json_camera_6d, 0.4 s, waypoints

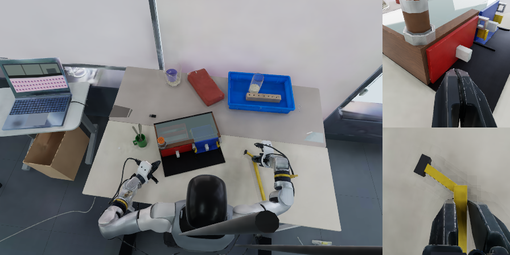R 313 156 1127, -34 4 94, 94 8 34, 12. L -149 160 1052, 60 -54 59, 78 55 -28, 0. Camera 1093, 1 -48 -88
{"right": {"position": [0.313, 0.156, 1.127], "rotation": [0.059, -0.997, 0.059, 0.939, 0.075, 0.336], "gripper": 0.012}, "left": {"position": [-0.149, 0.160, 1.052], "rotation": [0.173, -0.631, -0.756, 0.782, 0.554, -0.284], "gripper": 0.000}}

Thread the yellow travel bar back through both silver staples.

{"right": {"position": [0.327, 0.127, 1.121], "rotation": [0.389, -0.920, 0.041, 0.840, 0.372, 0.395], "gripper": 0.000}, "left": {"position": [-0.149, 0.160, 1.052], "rotation": [0.173, -0.632, -0.756, 0.783, 0.554, -0.284], "gripper": 0.000}}
